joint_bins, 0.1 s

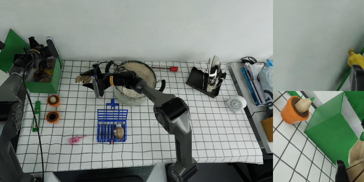R joints 30 126 -88 -86 -45 6, 422 99 152, 22 91 -36, 61 16 78, 46. L joints 1 122 -94 -1 15 72, 596 297 141, 77 2 -64, -61 -30 -73, 14. Camera -1 12 864, 44 -19 -88, -10 -98 16

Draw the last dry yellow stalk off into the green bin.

128 128 128 128 128 128 0 129 135 132 127 126 128 90
